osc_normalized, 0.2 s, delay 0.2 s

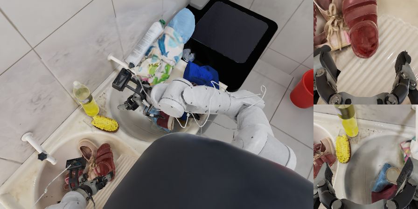R 453 -238 199, 80 13 -59, 17 -99 1, 120. L 388 55 8, 17 -55 -81, -68 -66 31, 103. Camera 152 -14 892, 24 -34 -91, -81 -58 0

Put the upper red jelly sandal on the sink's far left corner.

[0.000, 0.000, 0.000, 0.000, 0.000, 0.000, -1.00, 0.016, -0.012, -0.029, -0.042, 0.023, -0.016, -0.69]
